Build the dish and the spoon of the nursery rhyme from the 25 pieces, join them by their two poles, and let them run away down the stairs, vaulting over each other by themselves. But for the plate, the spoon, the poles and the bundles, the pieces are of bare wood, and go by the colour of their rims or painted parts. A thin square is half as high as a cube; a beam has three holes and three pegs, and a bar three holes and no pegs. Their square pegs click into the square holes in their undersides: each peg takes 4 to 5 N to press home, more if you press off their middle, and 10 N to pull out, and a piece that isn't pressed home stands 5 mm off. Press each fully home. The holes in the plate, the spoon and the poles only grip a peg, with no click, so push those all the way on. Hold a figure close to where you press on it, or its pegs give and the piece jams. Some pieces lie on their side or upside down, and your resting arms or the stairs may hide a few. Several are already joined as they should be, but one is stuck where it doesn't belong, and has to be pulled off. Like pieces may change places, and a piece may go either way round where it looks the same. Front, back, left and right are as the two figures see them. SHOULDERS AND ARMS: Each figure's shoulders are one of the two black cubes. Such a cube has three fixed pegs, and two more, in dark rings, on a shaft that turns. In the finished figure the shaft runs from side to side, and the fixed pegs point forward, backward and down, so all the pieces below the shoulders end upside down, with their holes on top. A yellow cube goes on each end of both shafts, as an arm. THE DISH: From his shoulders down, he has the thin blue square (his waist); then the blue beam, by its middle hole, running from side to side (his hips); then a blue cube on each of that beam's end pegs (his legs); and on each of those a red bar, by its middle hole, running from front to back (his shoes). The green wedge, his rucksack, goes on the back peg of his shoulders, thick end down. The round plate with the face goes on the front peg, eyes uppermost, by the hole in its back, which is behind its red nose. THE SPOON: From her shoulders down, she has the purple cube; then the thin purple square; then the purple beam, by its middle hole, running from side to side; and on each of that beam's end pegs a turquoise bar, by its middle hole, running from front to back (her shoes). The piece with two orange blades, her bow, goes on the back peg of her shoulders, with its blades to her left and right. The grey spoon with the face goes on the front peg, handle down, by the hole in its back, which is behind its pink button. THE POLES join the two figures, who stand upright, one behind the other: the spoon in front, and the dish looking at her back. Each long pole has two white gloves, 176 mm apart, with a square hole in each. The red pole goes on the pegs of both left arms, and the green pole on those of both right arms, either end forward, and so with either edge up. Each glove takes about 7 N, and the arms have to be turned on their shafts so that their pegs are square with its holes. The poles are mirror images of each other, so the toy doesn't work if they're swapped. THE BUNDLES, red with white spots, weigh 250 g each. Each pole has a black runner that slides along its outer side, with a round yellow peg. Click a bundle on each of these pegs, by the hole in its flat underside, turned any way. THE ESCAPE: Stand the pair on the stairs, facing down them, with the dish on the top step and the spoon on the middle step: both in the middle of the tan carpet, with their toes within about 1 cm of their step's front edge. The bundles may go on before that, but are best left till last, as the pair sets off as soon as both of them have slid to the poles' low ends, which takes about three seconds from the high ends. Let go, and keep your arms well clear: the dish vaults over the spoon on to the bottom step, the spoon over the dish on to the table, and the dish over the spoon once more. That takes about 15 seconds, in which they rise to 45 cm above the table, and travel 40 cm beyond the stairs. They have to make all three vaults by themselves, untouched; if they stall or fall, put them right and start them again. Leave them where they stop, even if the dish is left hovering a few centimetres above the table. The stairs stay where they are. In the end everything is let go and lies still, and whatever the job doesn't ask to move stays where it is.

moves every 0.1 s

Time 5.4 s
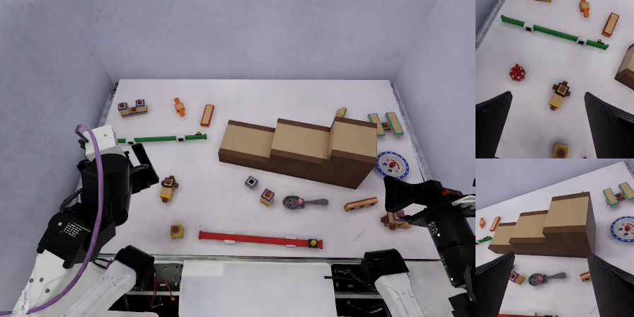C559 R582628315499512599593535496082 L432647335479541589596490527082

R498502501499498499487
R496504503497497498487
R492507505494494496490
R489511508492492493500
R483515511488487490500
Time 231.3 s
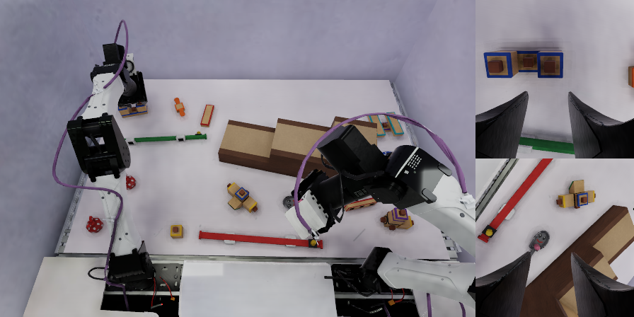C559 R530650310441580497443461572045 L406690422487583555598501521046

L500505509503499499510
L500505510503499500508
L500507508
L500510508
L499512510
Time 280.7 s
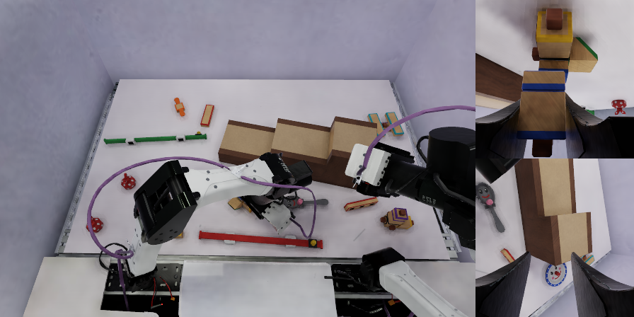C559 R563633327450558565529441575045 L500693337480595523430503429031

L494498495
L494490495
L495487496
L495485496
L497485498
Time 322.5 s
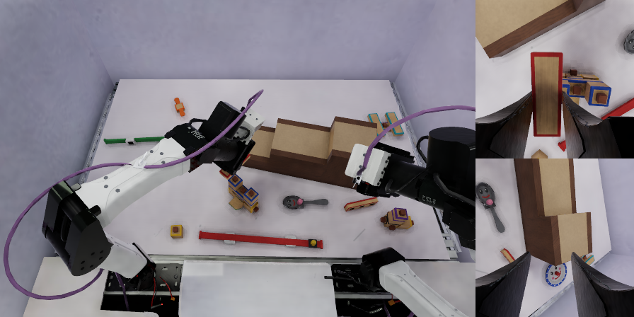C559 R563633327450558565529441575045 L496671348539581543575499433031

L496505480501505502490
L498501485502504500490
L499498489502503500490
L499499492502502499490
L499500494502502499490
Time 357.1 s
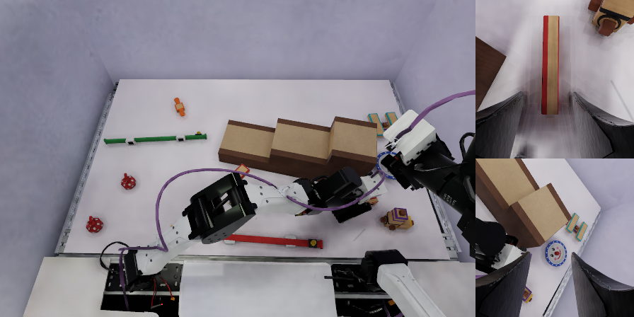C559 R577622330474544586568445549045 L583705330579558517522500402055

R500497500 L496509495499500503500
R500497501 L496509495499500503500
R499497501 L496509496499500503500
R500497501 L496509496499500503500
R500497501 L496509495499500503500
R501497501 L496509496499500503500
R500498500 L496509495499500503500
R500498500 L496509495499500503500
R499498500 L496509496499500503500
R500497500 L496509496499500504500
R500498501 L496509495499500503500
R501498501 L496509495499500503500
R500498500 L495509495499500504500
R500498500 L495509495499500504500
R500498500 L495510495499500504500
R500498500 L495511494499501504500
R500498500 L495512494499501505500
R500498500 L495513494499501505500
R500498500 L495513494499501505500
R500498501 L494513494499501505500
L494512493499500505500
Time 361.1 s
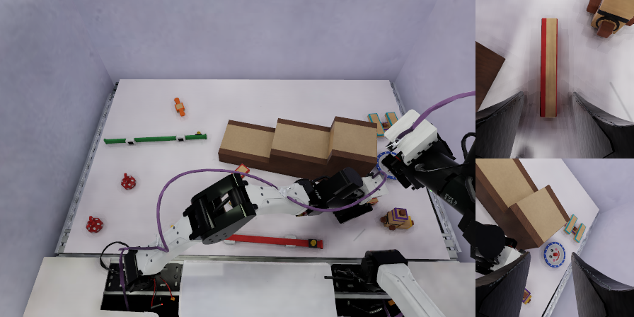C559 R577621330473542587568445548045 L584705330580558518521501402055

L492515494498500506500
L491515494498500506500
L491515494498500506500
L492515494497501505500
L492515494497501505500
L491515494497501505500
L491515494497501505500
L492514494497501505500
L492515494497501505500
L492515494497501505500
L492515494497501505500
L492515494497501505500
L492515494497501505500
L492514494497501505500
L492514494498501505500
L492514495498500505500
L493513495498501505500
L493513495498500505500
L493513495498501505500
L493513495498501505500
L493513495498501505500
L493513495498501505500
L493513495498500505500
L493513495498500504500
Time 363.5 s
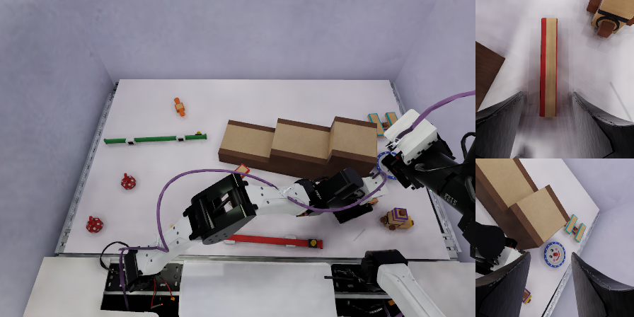C559 R577621330473543586568445548045 L584705330579558518521501402055

L493512495498500504500
L493513495498500504500
L493513495498500504460
L493513495498500504460
L492512498499500504460
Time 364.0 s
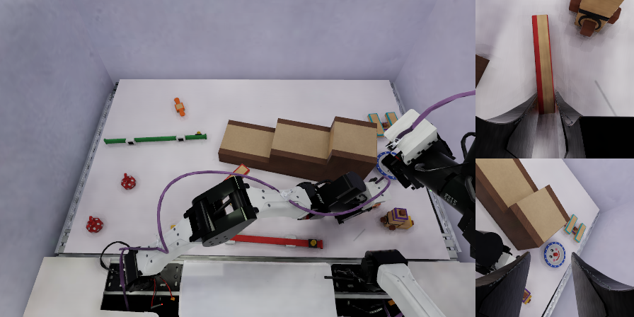C559 R577621330473543586568445548045 L585705325580559514518500402016

L489512509500497504483
L489512510499497504486
L489512510499497504486
L489512510499497504486
L489512509499497504490
L489512509499497504490
L490512508499497504490
L490512508499497504490
L490512508499497504490
L490512508499497504490
L490512508499497504490
L490512507499497504490
L490512507499497504490
L490512507499497504490
L490512508499497504490
L490512507499497504490
L490512507499497504490
R499502500498501501508 L490509508499497504490
R498504500496501503508 L490505508499497504490
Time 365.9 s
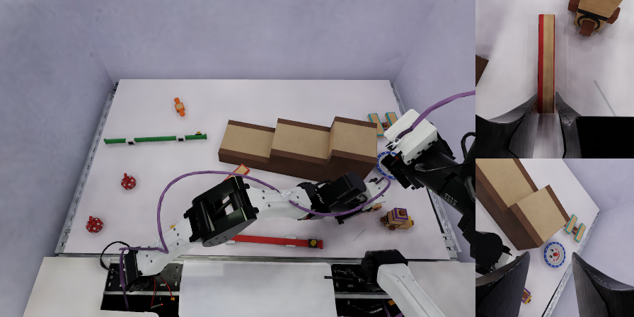C559 R577621330473543586568445548050 L585705325580559514518500402016

R497507500493503505507 L488497507501497505490
R496512499490504508500 L487488507502498505490
R493517498485506512500 L475480506508499509490
R492522496481507514500 L464472504514500513490
R490524494478508516500 L453468503519501516490
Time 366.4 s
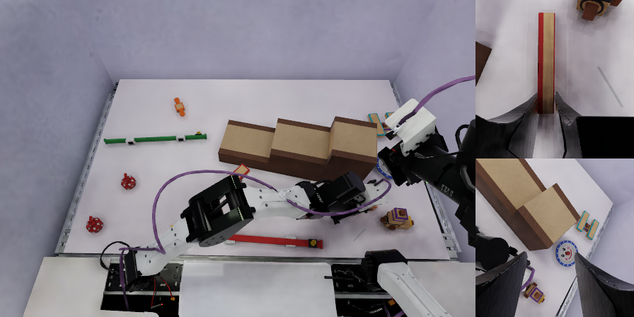C559 R576624332473548583576457549053 L579705325574565516516506401016

R490525492477509517500 L452463504523501515490
R488525490476509517500 L455458506525502512490
R487523488476509517500 L458455508526503510490
R485521487476509517500 L460451512526504508490
R485521487476509517500 L461447515526504506490
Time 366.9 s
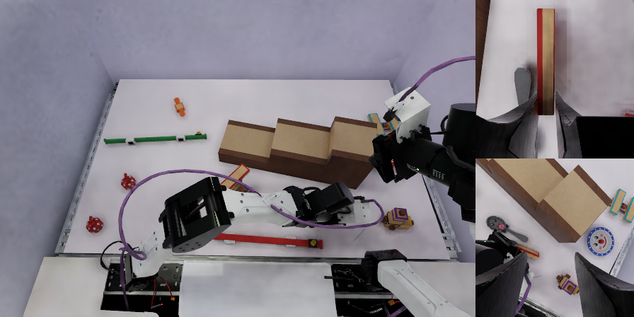C559 R573630332471561574587484547053 L558703324558577527504531405016

R488517487481507513500 L477448515521503501490
R488515487481507512500 L479445517521502499490
R487513486481508512500 L481441518522502498490
R488511487484506510500 L486442517520502495490
R487512487483507511500 L483437518521502495490
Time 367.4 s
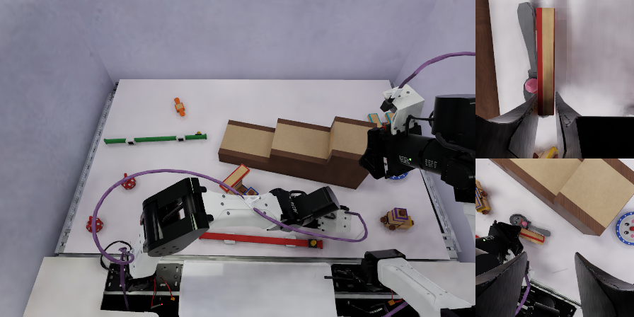C559 R569634332469569565592504540053 L542700326545581536489546412016

R487513487482507511500 L485433520522502494490
R488511487483506510500 L489432521522501491490
R487510488482506510500 L488428523522501491490
R486510487481507510500 L487427524523501491490
R486509487482507510500 L487430524522501491490
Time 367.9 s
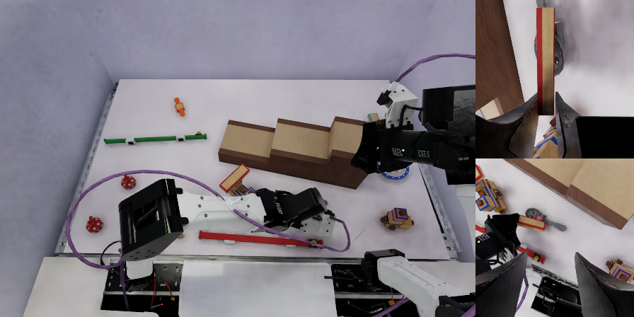C559 R566637333466575557593520530053 L529693329537581546476556421016

R485509487482507510500 L483431524523500492490
R485509487481507510500 L482431525523500492490
R485507486482507509500 L483434525522499492490
R484505487482507509500 L480433526523499493490
R483506487480508510500 L478433528524498494490
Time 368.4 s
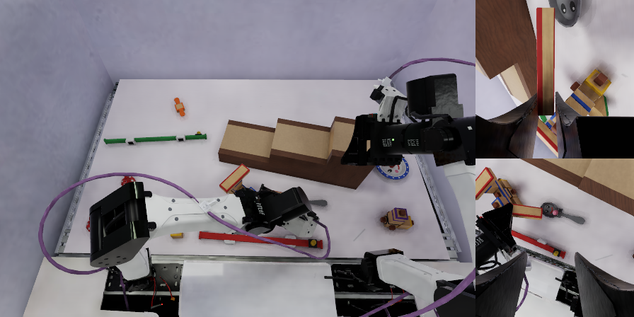C559 R561640334462580547592534517053 L517684332532576556465565432016

R485506487481507509500 L481437526522498493490
R483507488479508509500 L479436526524498495490
R480506488478509510500 L476436525525498497490
R477505489476510510500 L476436524527498499490
R476506490474511511500 L477435524528498501490
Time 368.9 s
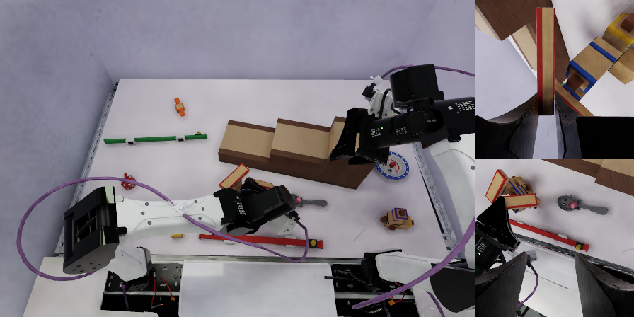C559 R555642336457583535589546500053 L505676337524569568451569447016

R475505490473512510500 L484436522528499502490
R475505490472512510500 L487439521528499503490
R473503491472512510500 L492441518528498503490
R473502491472512510500 L497441515528499503490
R472501492472513510500 L504440512528499501490
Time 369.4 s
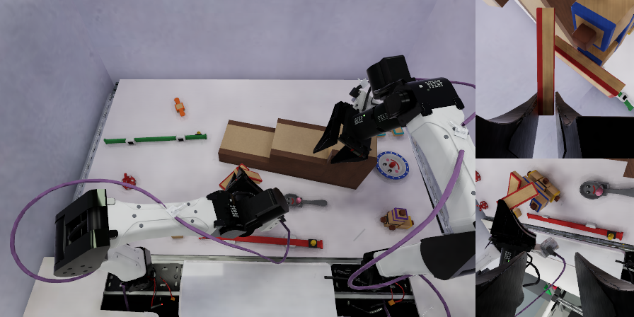C559 R547645340451585520581553475053 L499669341512558581431564465016

R471500492472513509500 L508441509528499501490
R469499494472513509500 L510445507526498499490
R468498495471513509500 L509450506524497498490
R467499496471513508500 L508456506520496495490
R467498496471513508500 L506459505518496492490
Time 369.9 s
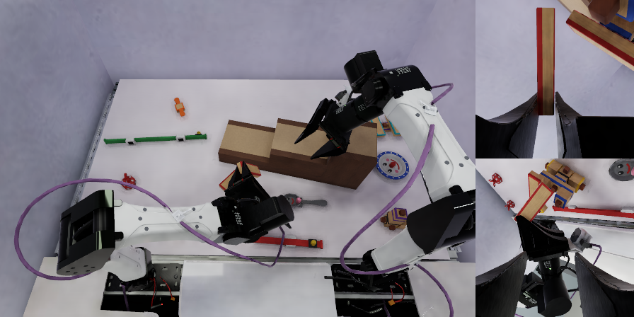C559 R536647345443582507569552450053 L501663342508544589419555480016

R465498497470513508500 L505462505515496487490
R464498497470512508500 L505464504513496484490
R463499498471512507500 L504467504511496483490
R465499497473511507500 L504467504510496482490
R470498496477509506500 L504468504510496482490
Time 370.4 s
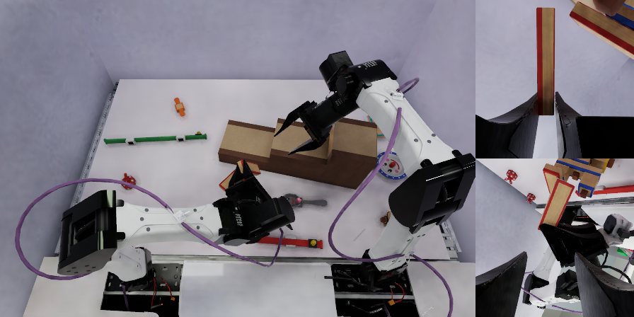C559 R524649350436577493557541428053 L501661342507541591417553482016

R475497494481507505500 L504469504509496482490
R479498493485505504500 L504469504509496482490
R481499492487504503500 L504469504509496482490
R484500491488503502500 L504469504509496482490
R486501491489502501500 L504469504509496482490
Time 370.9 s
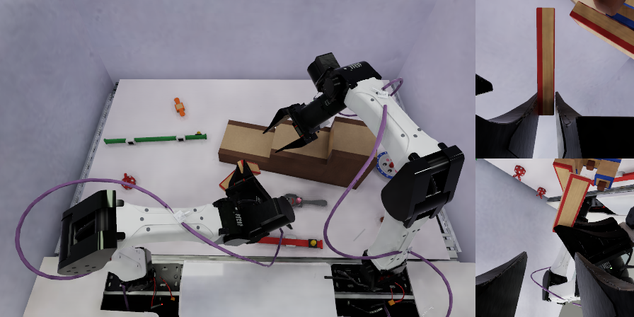C559 R517650352432573490550535421053 L501661342507541591417553482016

R489503489490501501500 L504469503509496482490
R490503488492501501500 L504469503509496482490
R490503487493500501500 L504470503509496482490
R492504486492500500500 L505471503508497482490
R494504484492500499500 L505471503508497482490
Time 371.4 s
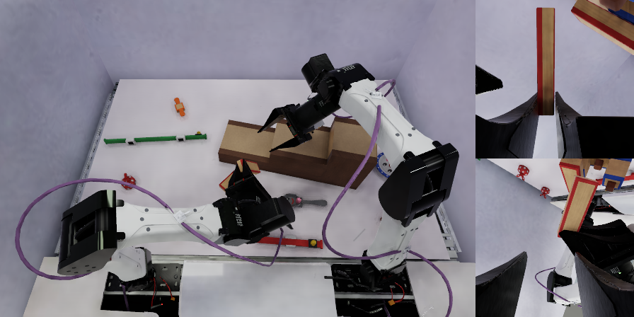C559 R514650353431572490549535420053 L501660342506540592417553482016

R497504484492500499500 L505472503508497482490
R499504484492499499500 L505472503508497482490
R500504484492499499500 L505472503507497483490
R500503484492499499500 L505473503507498483490
R500503484492499499500 L505473503507498483490
R500503484492499499500 L505473503507498483490
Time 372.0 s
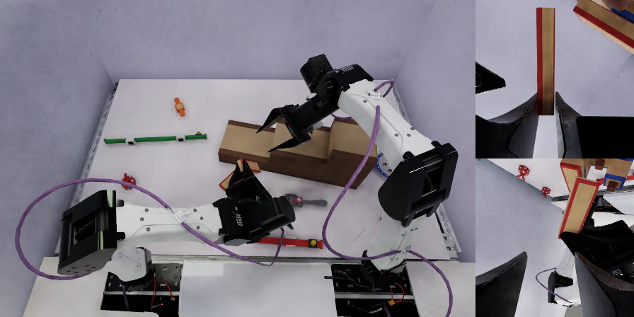C559 R514651353431572490548535420053 L501660342506539592418554482016

R500503484492499499500 L505473503507497483490
R500503484492499499500 L505474503507497483490
R500502485493499499500 L504475502507498484490
R500500488494499499500 L505475502506498484490
R501498491496500499500 L505476502506498485490
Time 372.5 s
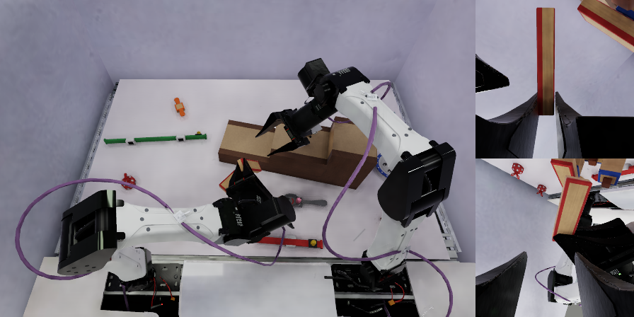C559 R513652350431571486549531419053 L501659342506538592419556482016

R502497494 L504476502506498485490
R502498495 L504476502506498485490
R502498495 L504476502506498485490
R502497495 L504477502506498485490
R502498495 L504476502506498485490
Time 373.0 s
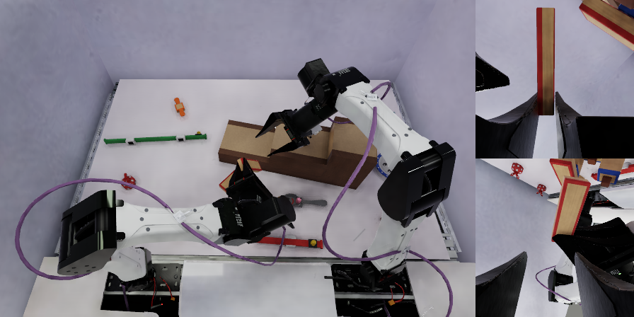C559 R513652350431571486549531418053 L501659342506537593420557483016

R502497495 L504478502505499486490
R502498495 L504480502504499487490
R502497495 L504481501504499488490
R502498495 L504482501504499488490
R502498495 L504482502504499489490
R502498495 L504482502504499489490
R502497495 L504482502504499488490
R502498495 L504482501504499488490
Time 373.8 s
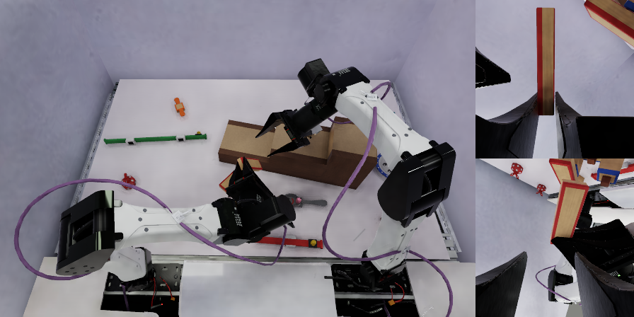C559 R513652350432571485549530418053 L501658342507537593420558483016

R502498496 L504482501504499488490
R501497496 L504482502504499489490
R501497496 L504482502504499489490
R501497496 L504482502504499489490
R501497497 L504482502504499488490
R501497497 L504482502504499488490
R501497496 L504483501504499489490
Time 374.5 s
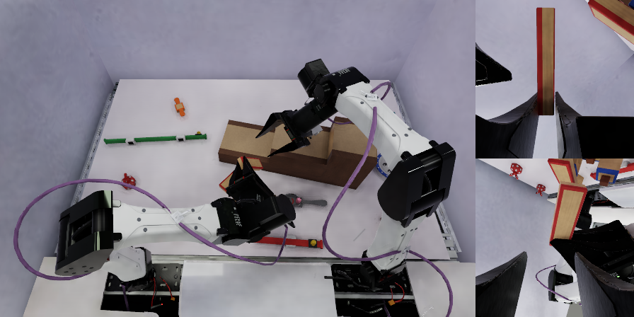C559 R513652350432571485549530418053 L501657342507536593422560483016

R501497496 L503485501503499491490
R501497497 L503486501503499491490
R501497497 L503487501503499491490
R501497497 L503487501503499491490
R501497497 L504487501503499491490
R501497497 L504487501503499491490
R501497497 L504487501503499491490
R501497498 L504487501503499491490
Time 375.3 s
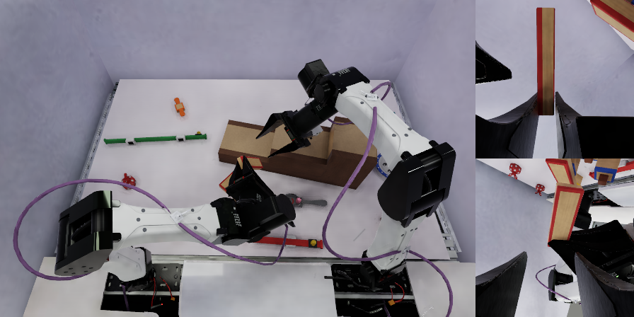C559 R513652349432572484549528418053 L501657343507535593422560483016

R500497498 L504487501503500491490
R500497499 L504488501502500492490
R500497499 L503490501502500493490
R500497499 L502493501501500496490
R500497500 L502494501501500496490
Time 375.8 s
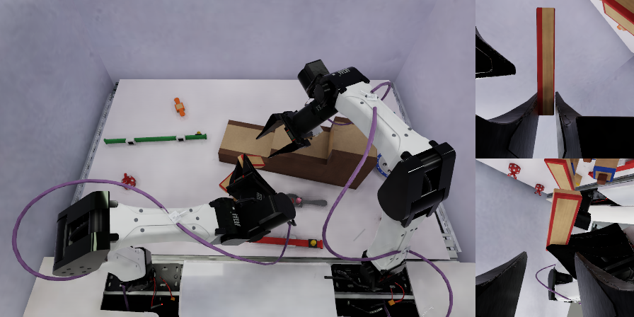C559 R513652349432572484549528418053 L502655343509534594425564484016

R500497500 L502494501501500497490
R500497500 L502494501501500497490
R500497500 L502494501501500497490
R500497500 L502495501501500497490
R500497500 L502495501501500497490
R500497500 L502495500
R500497500 L501495500
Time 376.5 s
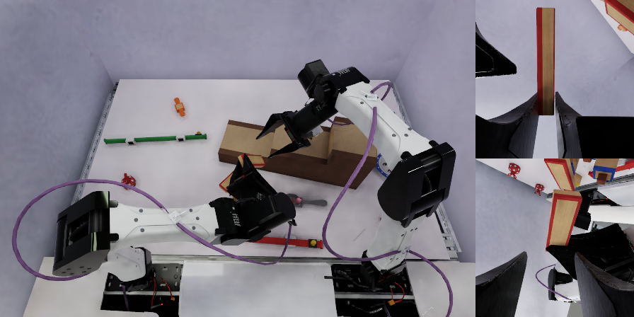C559 R513652349432572484549528418053 L502655343509533594426565484016

R500497500 L501496500
R500498500 L501496500
L501496500
L501496500
L501496500
L501496500
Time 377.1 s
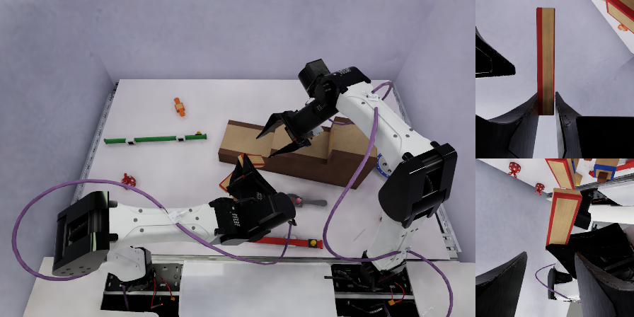C559 R513652349432572484549529418053 L502654343509533594426565484016

L501497501
L501498501
L501498501
L501499500
hold
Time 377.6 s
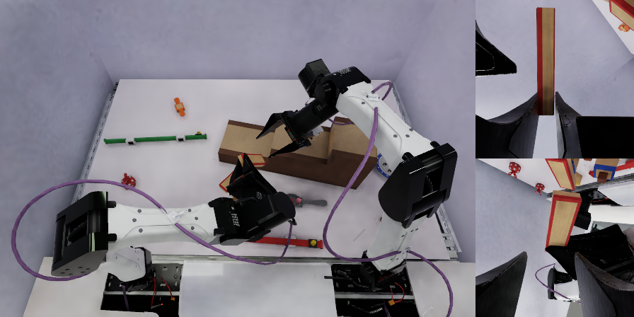C559 R513652349432572484549529418053 L502654343509532594427566484016

R499505495499501502516
R499509490497502503516
R498510491497502502512
R497507496
R495504502
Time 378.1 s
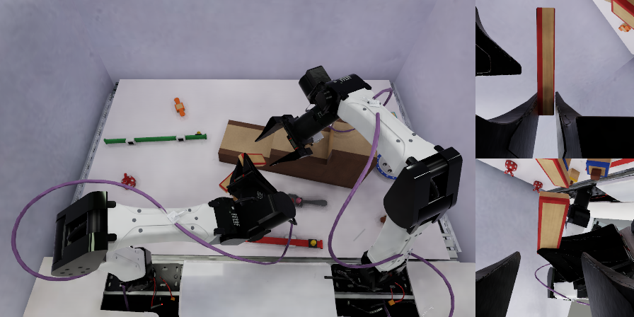C559 R513653346431570483548527416069 L502653343510532594427567484016

R496506503
R493510501
R490514499
R491513499
R491512500
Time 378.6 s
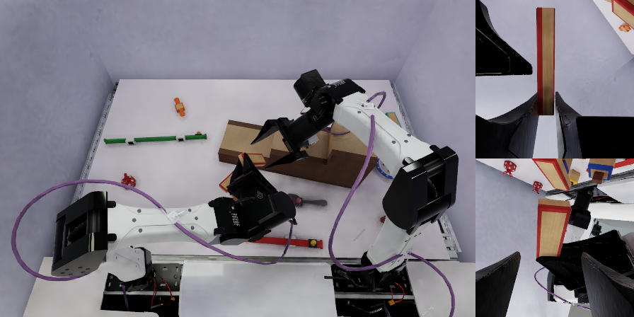C559 R511655345430570483548527416069 L502653343510532594427567484016

R492510502
R492511502
R494510502
R494511502
R494511502
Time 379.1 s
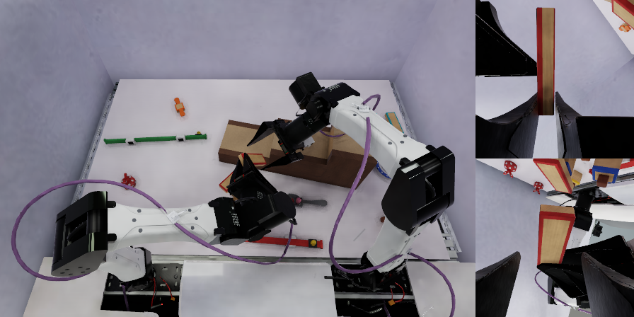C559 R508657345430569483547527416069 L502653343510532594427567484016

R495511502
R496510502
R497509502
R498509503
R499509502
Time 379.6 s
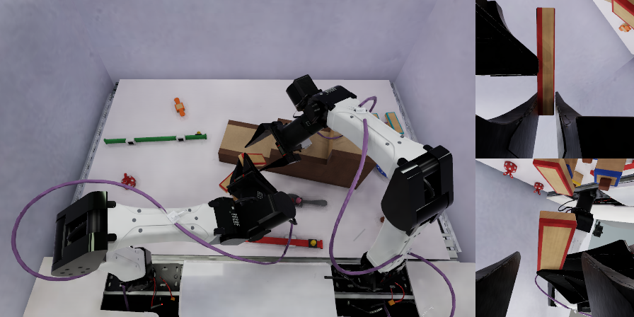C559 R507658345430569483547528416069 L502653343510532594427567484016

R499507502
R500507502
R500507502
R500507502
R500507502
R500507502
R500507502
R500507502
R500506502
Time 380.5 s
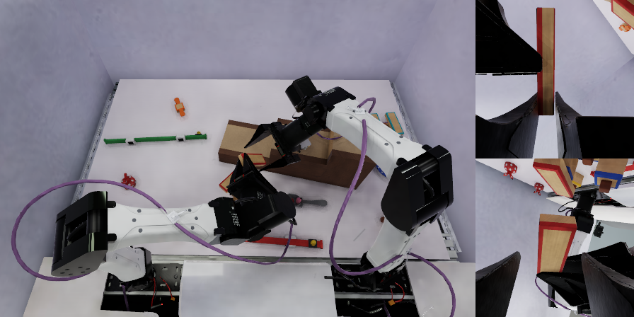C559 R506659345429569483547528416069 L502653343509532594427567484016

R501504502
R501504502
R501503501
R501503501
R501503501
R501503501
R501504501
R501503501
R501503501
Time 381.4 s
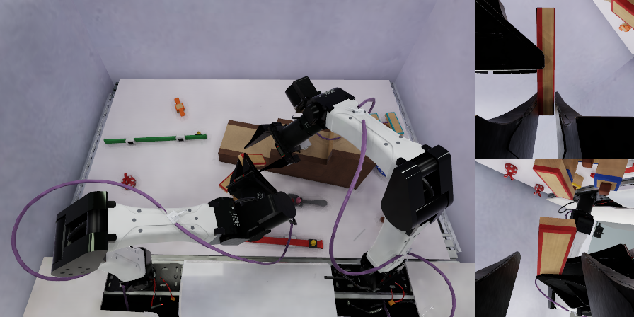C559 R506660345430569484547528416069 L502653343509532594427567484016

hold
hold
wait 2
R500501501501501500460
R500501501501500500460
R500500501500500500460
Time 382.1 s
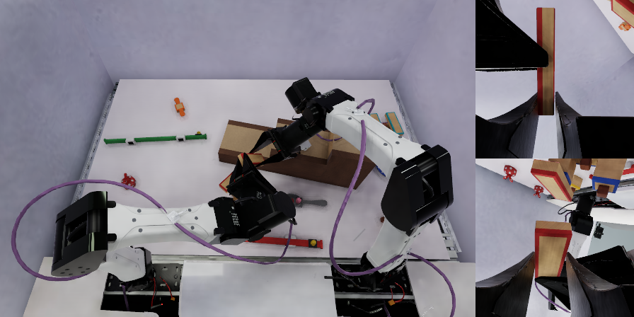C559 R507661345430570483547527416033 L502653343509532594427566484016

R500498502501500500466
R500498502501500500467
R500498502501500500467
R500498502
R500498502
R500498502
R500498502
R500498502
R500498502
R500498502
R500498502
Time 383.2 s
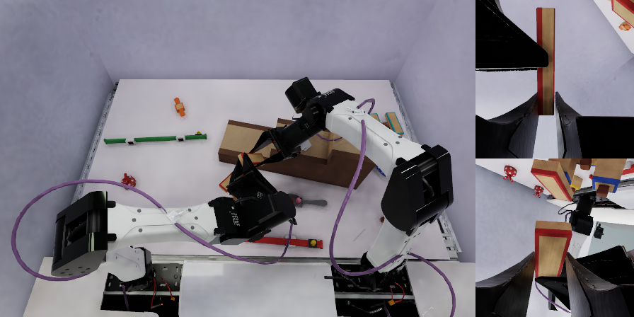C559 R507661345430570484547527416033 L502653343509532594427567484016

R500498501
hold
hold
hold
L500501500499500500515
L500502500499500500516
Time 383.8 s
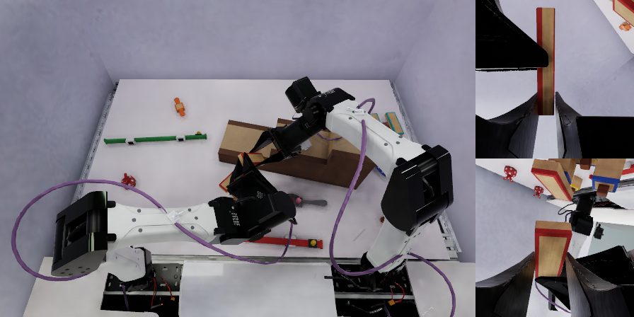C559 R507660345431570484547527416033 L502653343509532594427567484022

L501502500499500500515
hold
L499501501
L499501501
L499502501
L499502502
L499502502
L498500499
L497499496
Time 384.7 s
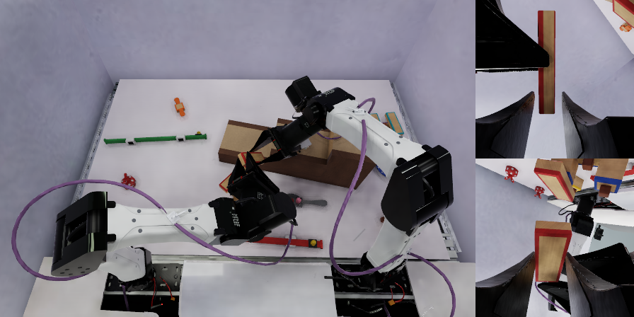C559 R507660345430570484547528416033 L502653342510532594427566485030

L494496491
L490492486
L481485482499497498500
L472478479500495496500
R499501498501499500490 L460472485500490493500
